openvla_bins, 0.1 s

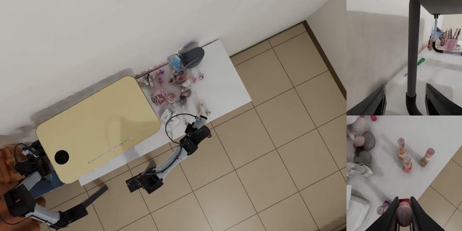R 135 45 1330, 20 -50 84, 93 37 0, 15. L -719 138 1330, 58 -81 4, 81 58 -6, 49. Camera 1466, 1 -9 -100

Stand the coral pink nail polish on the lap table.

116 131 114 129 127 124 0 128 128 128 128 128 128 129
